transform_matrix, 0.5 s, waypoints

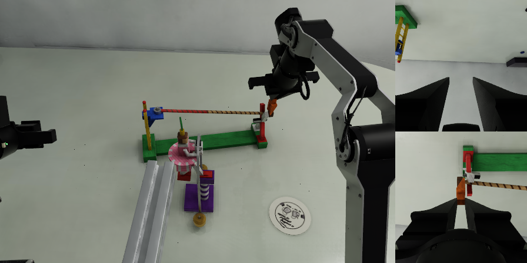R 500 -186 164, 33 7 -94, -23 97 0, 12. L 260 325 260, 81 11 -58, -13 99 0, 35. Camera -122 -37 708, 66 5 -75, 8 -100 0
right matrix: -0.916 -0.225 0.333 0.500 -0.212 0.974 0.075 -0.186 -0.341 -0.002 -0.940 0.164; gripper: 0.012
left matrix: -0.576 -0.135 0.807 0.260 -0.081 0.991 0.108 0.325 -0.814 -0.003 -0.581 0.260; gripper: 0.035

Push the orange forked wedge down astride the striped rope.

right matrix: -0.913 -0.226 0.341 0.501 -0.211 0.974 0.080 -0.183 -0.350 0.001 -0.937 0.163; gripper: 0.000
left matrix: -0.576 -0.136 0.806 0.260 -0.080 0.991 0.109 0.325 -0.813 -0.002 -0.582 0.259; gripper: 0.036
